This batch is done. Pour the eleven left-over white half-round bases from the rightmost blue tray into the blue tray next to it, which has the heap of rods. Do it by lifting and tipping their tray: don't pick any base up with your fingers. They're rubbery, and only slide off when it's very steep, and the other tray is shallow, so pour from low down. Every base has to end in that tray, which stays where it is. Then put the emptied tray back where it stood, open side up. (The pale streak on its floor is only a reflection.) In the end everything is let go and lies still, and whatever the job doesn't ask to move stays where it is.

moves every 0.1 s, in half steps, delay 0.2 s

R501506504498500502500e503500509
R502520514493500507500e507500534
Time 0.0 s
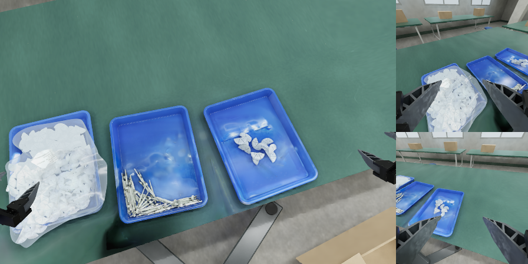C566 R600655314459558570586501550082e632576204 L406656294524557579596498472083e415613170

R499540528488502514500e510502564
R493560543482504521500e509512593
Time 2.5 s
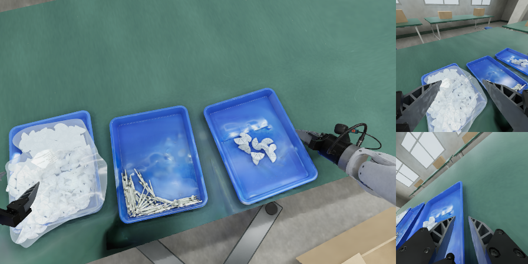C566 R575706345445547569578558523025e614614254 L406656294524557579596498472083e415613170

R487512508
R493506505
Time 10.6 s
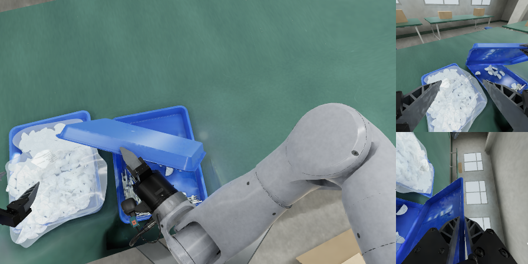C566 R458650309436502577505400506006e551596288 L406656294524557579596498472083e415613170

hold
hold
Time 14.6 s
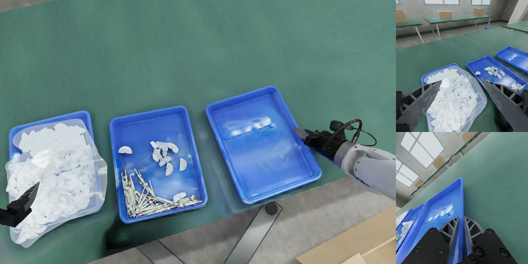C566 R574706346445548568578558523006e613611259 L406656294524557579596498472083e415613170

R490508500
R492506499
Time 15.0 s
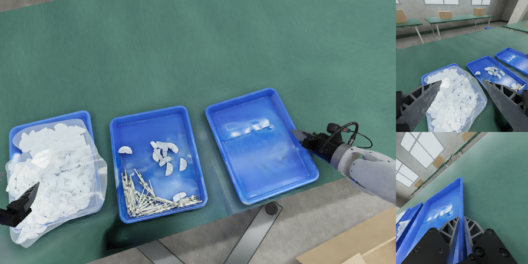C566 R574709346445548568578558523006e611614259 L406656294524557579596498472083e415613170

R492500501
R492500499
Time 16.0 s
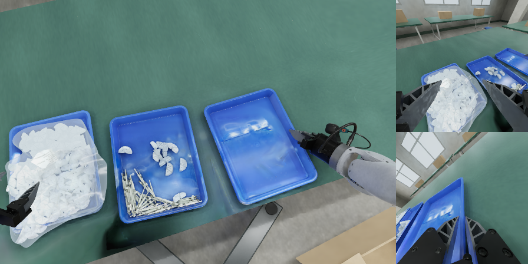C566 R572709346444547568577559523022e610614259 L406656294524557579596498472083e415613170

hold
hold
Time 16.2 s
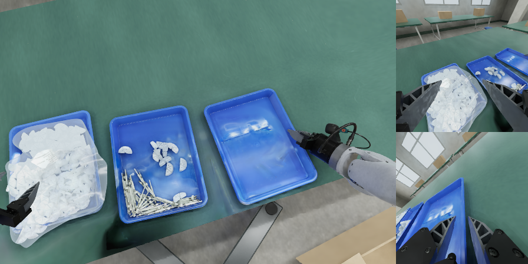C566 R572709346444547568577559523023e610614259 L406656294524557579596498472083e415613170

hold
R509492495
R515482492
R535464481500500498540
R549450474500500498540
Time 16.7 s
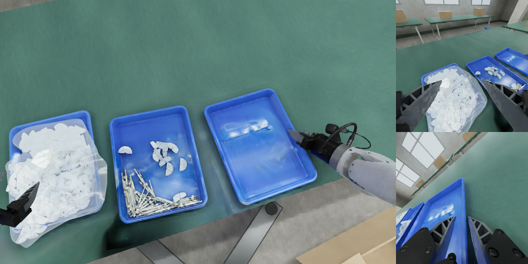C566 R573707345444547568577559523023e612612258 L406656294524557579596498472083e415613170

R564438468500502500540
R569432465500502500526
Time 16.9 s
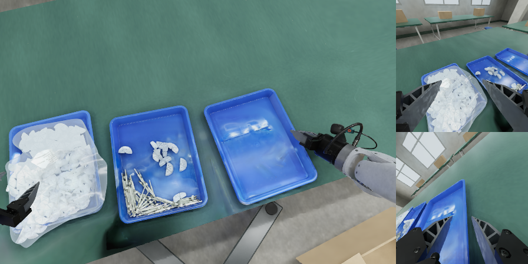C566 R577703343443547568577559524057e617608256 L406656294524557579596498472083e415613170

R562438468500500498513
R553446472
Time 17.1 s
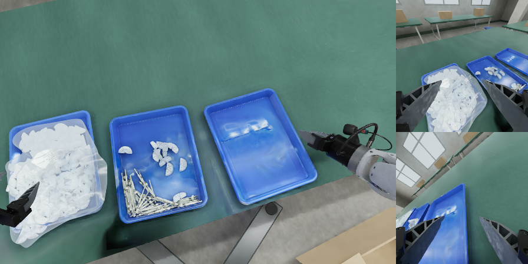C566 R583696339443547568577559523079e622602252 L406656294524557579596498472083e415613170

R535462481
R524476488
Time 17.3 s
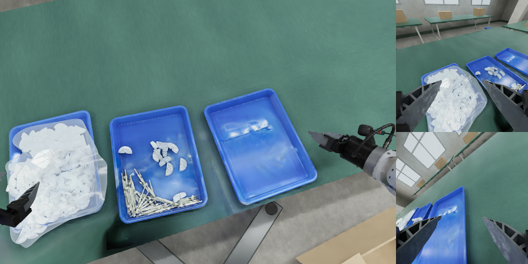C566 R588691336443547567577559524081e625598248 L406656294524557579596498472083e415613170

R511490494
R505496497
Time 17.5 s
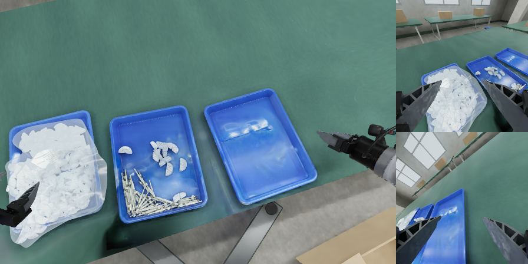C566 R590688335444547568578558524081e627596246 L406656294524557579596498472083e415613170

hold
hold
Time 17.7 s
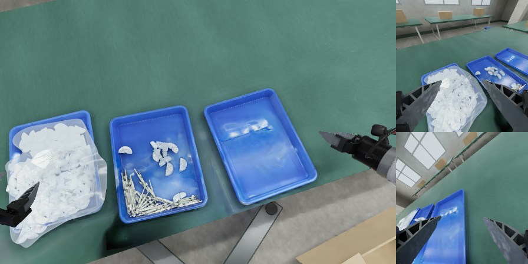C566 R591688335444547568578558524081e627595245 L406656294524557579596498472083e415613170

hold
hold
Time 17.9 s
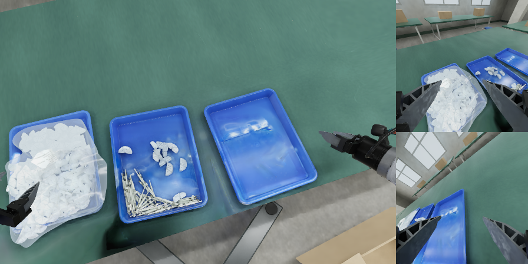C566 R591688335444547568578559524081e627595245 L406656294524557579596498472083e415613170

hold
hold
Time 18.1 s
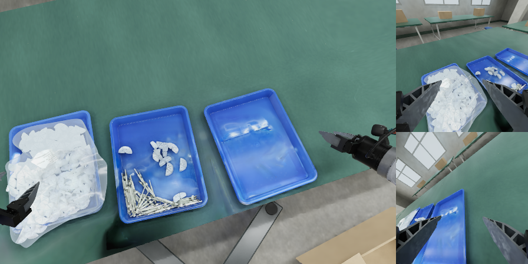C566 R591688335444547568578559524081e627595245 L406656294524557579596498472083e415613170

hold
hold
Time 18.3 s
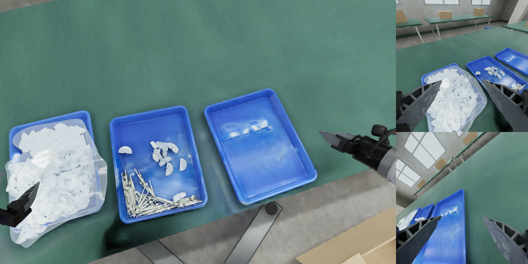C566 R591688335444547568578558524081e627595245 L406656294524557579596498472083e415613170

hold
hold
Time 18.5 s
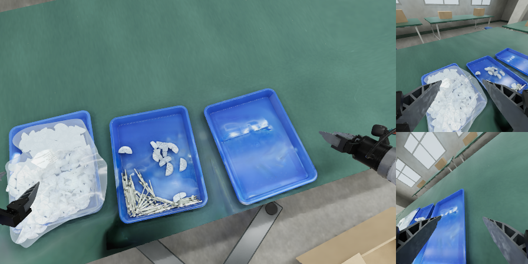C566 R591688335444547568578558524081e627595245 L406656294524557579596498472083e415613170

hold
hold
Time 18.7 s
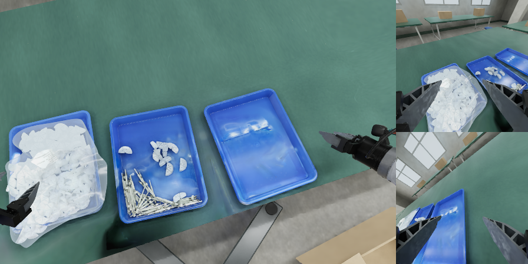C566 R591688335444547568578558524081e627595245 L406656294524557579596498472083e415613170

hold
hold
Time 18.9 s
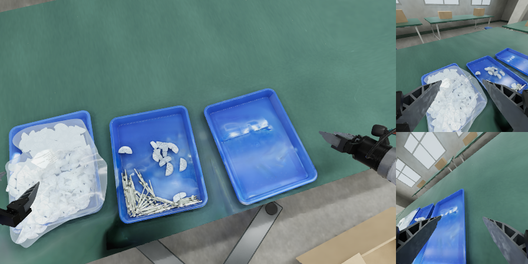C566 R591688335444547568578558524081e627595245 L406656294524557579596498472083e415613170

done
